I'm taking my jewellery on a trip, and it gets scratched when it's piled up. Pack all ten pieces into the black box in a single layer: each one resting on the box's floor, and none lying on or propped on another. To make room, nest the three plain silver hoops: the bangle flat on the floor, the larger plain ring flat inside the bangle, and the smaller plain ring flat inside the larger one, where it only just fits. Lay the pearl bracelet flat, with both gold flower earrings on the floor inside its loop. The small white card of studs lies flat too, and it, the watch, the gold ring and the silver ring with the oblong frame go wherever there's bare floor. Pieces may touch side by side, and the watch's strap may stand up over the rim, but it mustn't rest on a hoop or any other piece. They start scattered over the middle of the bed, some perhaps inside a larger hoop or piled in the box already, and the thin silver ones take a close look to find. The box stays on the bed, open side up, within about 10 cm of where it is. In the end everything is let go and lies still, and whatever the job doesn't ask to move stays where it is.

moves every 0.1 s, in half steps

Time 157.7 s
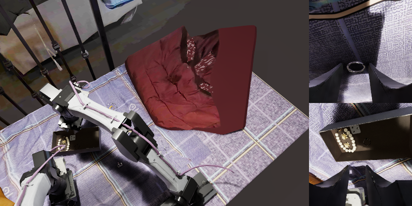C559 R423709346481596520597521492026 L423738281502600502593497536041

R632448574534410491500 L501510496
R645466574536396485500 L501510496
R644470571538386483500 L501510496
R644470568538380483504 L501510496
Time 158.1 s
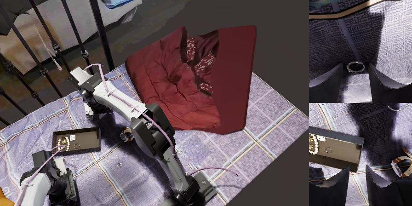C559 R447707361478594525592512537026 L423738281502600502593497536041

R641468569539378485500 L501510496
R629490565536378485500 L501510496
R617514561533378483500 L501510496
R578528536524406488500 L501510496
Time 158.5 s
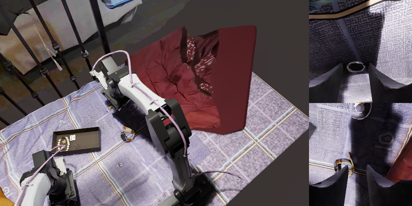C559 R469710373474593525562496578029 L423738281502600502593497536041

R542532517516434495500 L501510496
R513514502512460501500 L501510496
R499502494506474505500 L501510496
R495488494505484506500 L501510496
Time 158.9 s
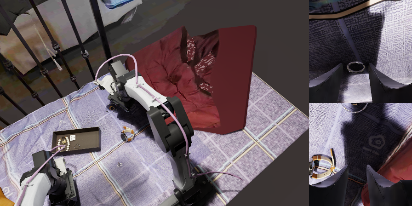C559 R473717376472593523545491589029 L423738281502600502593497536041

R495482494502490507500 L501510496
R493480492502492507500 L501510496
R493480492502494507500 L501510496
R493480492502494507500 L501510496
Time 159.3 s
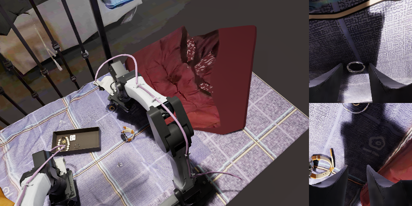C559 R473717376472593523544491590029 L423738281502600502593497536041

R495480494502496507500 L501510496
R495480494502496507500 L501510496
R495480494502496507500 L501510496
R493480492502496507500 L501510496
R495480494502496507500 L501510496
R494480495502496507500 L501510496
R495478496502496507500 L501510496
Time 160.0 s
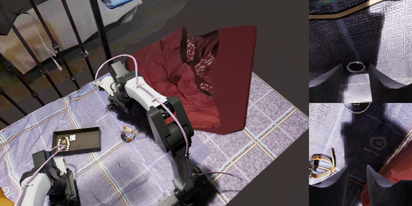C559 R473717375471593522543492590029 L423738281502600502593497536041

R495478496504496505500 L501510496
R495478496504496505500 L501510496
R495478496504496505500 L501510496
R495478496504498505500 L501510496499500502480
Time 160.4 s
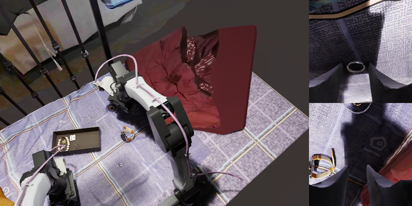C559 R473717375471593522543492590029 L422738281502600502593497536038

R497478498504498505500 L501510496499500502480
R497478498504498505500 L504512495498500499488
R497478498504498505500 L506510492497500498493
R495478496504498505500 L506510492497500498493
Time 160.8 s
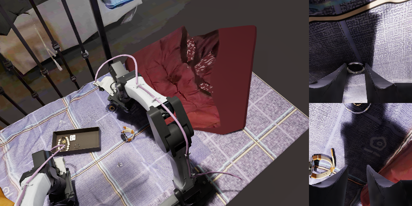C559 R473717375471593522543492590029 L422738282501600503593498536028

R495478496504498505500 L506512492497500498493
R497482498504498505500 L506512492
R497488498 L504512491
R498490496 L504512491
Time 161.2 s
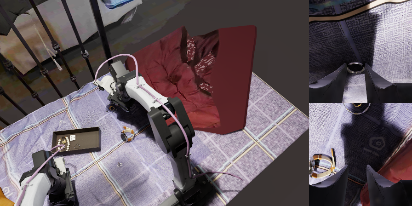C559 R472716375470593523543491590029 L422738282501600503593498536028

R498488496 L506512492
R497488498 L506512492
R497488498 L506512492
R497488498 L506512492
R497488498 L506512492
R497488498 L506512492
R497488498 L506512492
R497488498 L504512491
R498492499 L506512492
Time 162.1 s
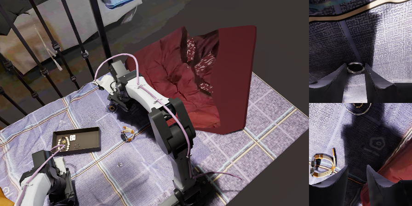C559 R472715375469592524543491590029 L422738282501600503593498536028

L506512492
L506512492
L506512492
R494462508505500504500 L502486501502500501490
R488424516511500508500 L498460509506500502490
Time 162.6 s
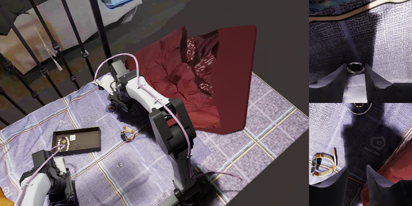C559 R472714374469592523542492590029 L422738282502600503593498536028

R487408518511500508500 L498418513506500502504
R484406521513500510500 L497382518508500503500
R493448510497526500500 L496372552512518507490
R500490503483554492500 L497382583516534509490
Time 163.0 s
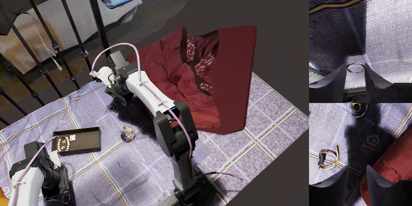C559 R472701375467591526546491588029 L421722286502600502594498534028

R506518502472578487500 L501426611514558511504
R506542502467592480500 L508472626509574512500
R502556504475572484500 L510502630504580511490
R497556510490546490500 L506502632503584512490
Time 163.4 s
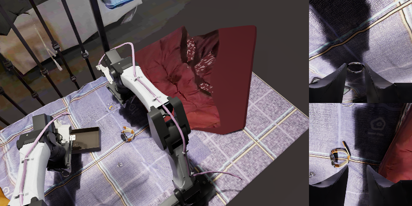C559 R473705374482596521574499568029 L420717309499600510600501500028

R496554512498526493500 L502494640508582513504
R498560506498514493500 L502490644509582514500
R504562498494508491500 L502506627509580514490
R505556496494506491500 L504522611510578513490
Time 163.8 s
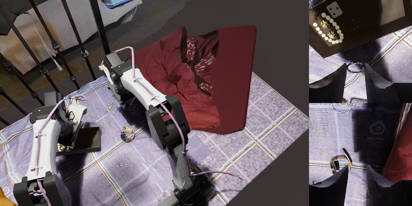C559 R472709375482596523578499563029 L418719333498599517592508463028

R504544498494506491500 L508532566504556511504
R504536498494504491500 L511534536501534506500
R503532500496504492500 L512524517500518503490
R503532500496504492500 L513516510502510501490
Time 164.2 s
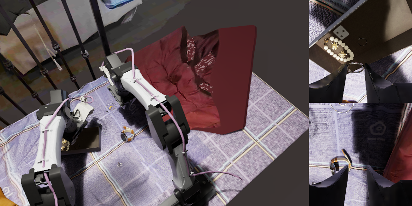C559 R472711375482596523578499563029 L416724340498598519585512448028

R503532500496504492500 L515510504500508500504
R503530500496504492500 L518510496497506500500
R503530500496504492500 L519510492496506499490
R503530500496504492500 L519510492496504499490
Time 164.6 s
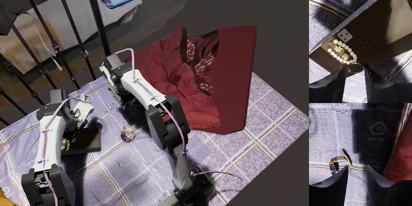C559 R472711375483596523578499562029 L416724341498598521584513447028

R503530500496504492500 L520510490494504498504
R504528498496504492500 L520510490494504498500
R501520498496502492500 L519510492494504498490
R502510501 L519510492494504498490
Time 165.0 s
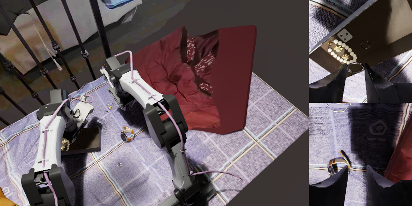C559 R473714374486597521579498561029 L416724341498598521584513447028

R499502502 L519508492494504498504
L519508492496504499500
R499496502 L519508492496504499490
R499496502 L519508492496504499490
